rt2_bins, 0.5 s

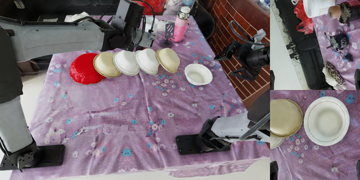R 239 -409 187, 51 25 -82, -39 -78 -48, 98. L 428 -58 218, 88 -22 -42, -36 25 -90, 98. Camera -101 -13 561, 55 -8 -83, -8 -100 5

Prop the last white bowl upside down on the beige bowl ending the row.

0 120 123 112 157 125 101 0 141 174 138 111 148 148 0
